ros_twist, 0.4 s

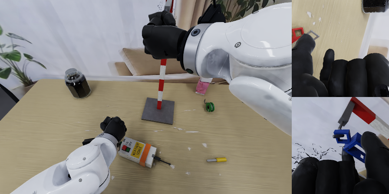R 519 -55 492, 95 -20 -25, -21 -98 -1, 31, tips 8 -127 204, 18 -159 194, -4 -128 129, 4 -129 100, 23 -132 101. L 423 146 114, 18 49 -86, 93 -36 -1, 31, tips -17 140 196, -5 173 188, -21 139 96, -6 135 87, 10 128 81. Camera 161 -12 621, 68 1 -74, 0 -100 -1

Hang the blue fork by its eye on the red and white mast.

right_twist: {linear: {x: -0.027, y: 0.001, z: 0.020}, angular: {x: 0.02, y: 0.00, z: 0.00}}
right_gripper: {position: 0.044}
right_thumb: {thumb_x: -0.010, thumb_y: 0.012, thumb_z: 0.006}
right_index: {index_x: -0.007, index_y: -0.017, index_z: 0.010}
right_middle: {middle_x: 0.000, middle_y: 0.000, middle_z: 0.000}
right_ring: {ring_x: 0.000, ring_y: 0.000, ring_z: 0.000}
right_little: {little_x: 0.000, little_y: 0.000, little_z: 0.000}
left_twist: {linear: {x: 0.000, y: 0.000, z: 0.000}, angular: {x: 0.00, y: 0.00, z: 0.00}}
left_gripper: {position: 0.035}
left_thumb: {thumb_x: 0.000, thumb_y: 0.000, thumb_z: 0.000}
left_index: {index_x: 0.000, index_y: 0.000, index_z: 0.000}
left_middle: {middle_x: 0.000, middle_y: 0.000, middle_z: 0.000}
left_ring: {ring_x: 0.000, ring_y: 0.000, ring_z: 0.000}
left_little: {little_x: 0.000, little_y: 0.000, little_z: 0.000}
